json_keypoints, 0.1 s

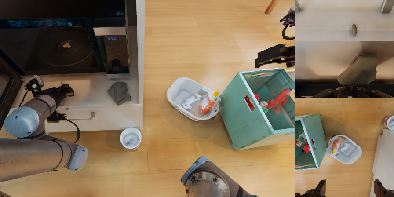R 373 -371 326, 46 -1 -89, 3 100 0, 88. L 515 338 45, 82 0 -57, 0 100 0, 9. Camera 77 3 649, 51 -5 -86, -5 -100 3
{"right": {"points": [318.0, -369.2, 432.1, 371.6, -424.3, 325.4, 374.9, -316.8, 325.7]}, "left": {"points": [416.5, 337.9, 113.4, 515.4, 352.4, 45.4, 515.3, 323.3, 45.3]}}

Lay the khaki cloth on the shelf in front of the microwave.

{"left": {"points": [413.7, 337.7, 121.2, 511.9, 372.0, 52.2, 511.7, 303.5, 51.9]}}
